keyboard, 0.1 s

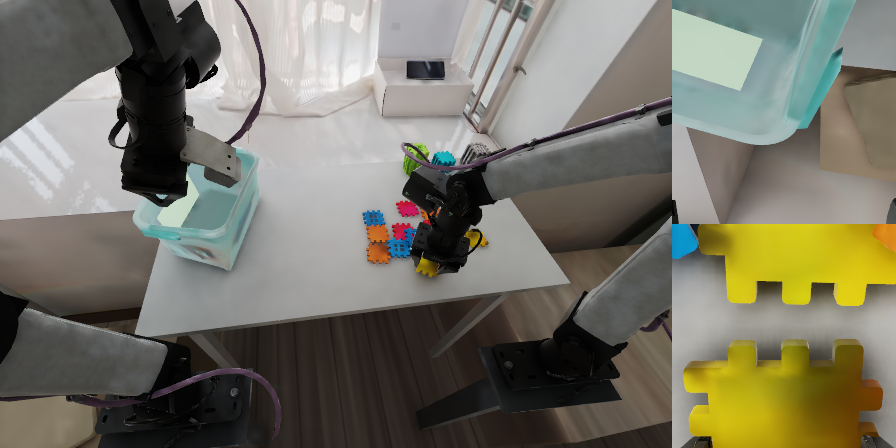R 227 536 327, 0 100 -1, 91 -1 -40, 43. L -234 303 316, -35 92 15, 13 21 -97, 61. Camera 560, 4 78 63, 100 -5 0

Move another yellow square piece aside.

R> r3 x11
